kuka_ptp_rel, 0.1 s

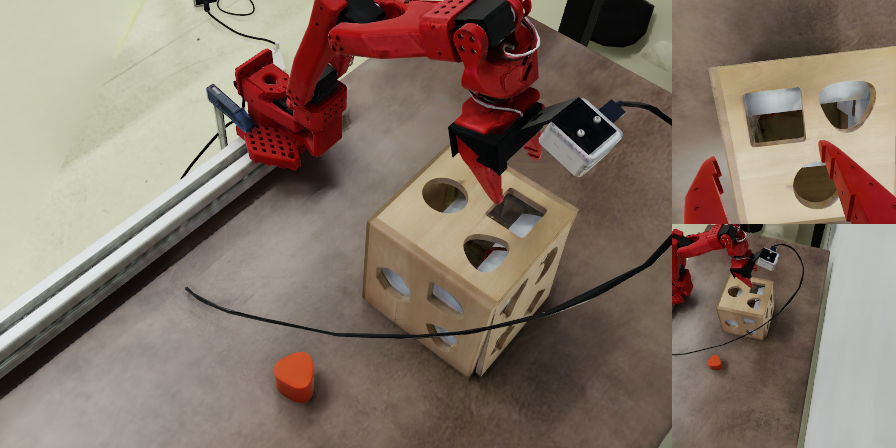R joints -3 15 -42 99 92, 251 16 182, 29 1 -96, 3 -100 0, 53. Camera 433 -380 696, -41 41 -82, 71 70 0

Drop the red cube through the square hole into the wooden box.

PTP_REL {A1 0.09, A2 -5.68, A3 3.95, A4 0.04, A5 0.08}
GRIP(53.7)
